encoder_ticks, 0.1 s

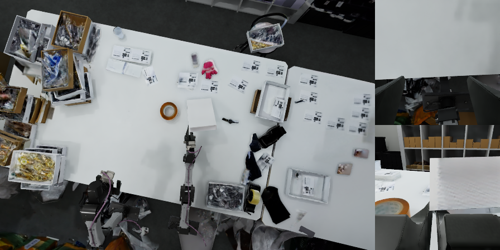R joints 9 161 121 64 -8 4, 719 -95 156, 87 27 41, 29 -96 0, 4. L joints 11 86 111 -87 6 10, 280 272 307, 48 -2 -88, -2 -100 1, 87. Camera 658 -103 1503, 5 2 -100, 23 -97 0
2145,3884,3425,2780,1962,2090,4,2173,3026,3314,1059,2121,2166,87

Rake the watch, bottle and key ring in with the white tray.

2151,3703,3202,2747,1976,2073,0,2173,3026,3314,1059,2121,2166,87
